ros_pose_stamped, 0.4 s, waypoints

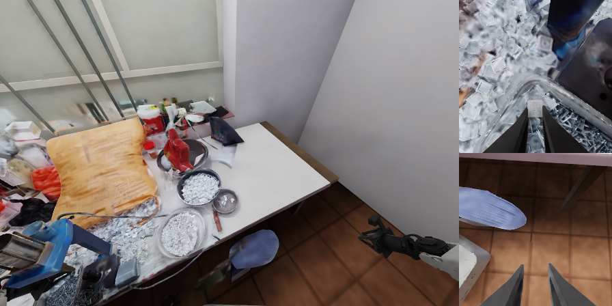R 400 -533 110, 47 27 -84, 50 -86 1, 30. L 254 754 52, 44 -23 -87, -44 -90 1, 17. Base. Camera 159 58 833, 74 2 -67, 2 -100 -1
right_pose: {position: {x: 0.3998, y: -0.5327, z: 0.1103}, orientation: {x: -0.925, y: -0.251, z: -0.275, w: 0.071}}
right_gripper: {position: 0.0296}
left_pose: {position: {x: 0.2540, y: 0.7535, z: 0.0515}, orientation: {x: 0.942, y: -0.219, z: 0.248, w: 0.062}}
left_gripper: {position: 0.0167}
base: {forward: 0.0000, left: 0.0000, turn_left: 0.000}

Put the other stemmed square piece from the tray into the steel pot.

right_pose: {position: {x: 0.3999, y: -0.5329, z: 0.1105}, orientation: {x: -0.925, y: -0.252, z: -0.276, w: 0.070}}
right_gripper: {position: 0.0301}
left_pose: {position: {x: 0.2456, y: 0.7620, z: 0.0884}, orientation: {x: 0.942, y: -0.191, z: 0.270, w: 0.059}}
left_gripper: {position: 0.0000}
